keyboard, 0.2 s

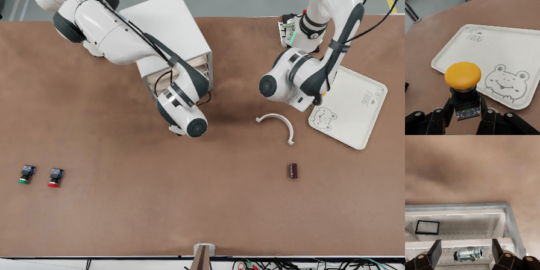R -136 944 500, -29 70 66, -92 -1 -40, 74. L 430 907 495, 69 67 26, 5 32 -95, 41. Camera 1045, -2 94 33, 100 3 0

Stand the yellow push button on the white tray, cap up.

L> d23 f11 s7 k1 q3 l3 x41
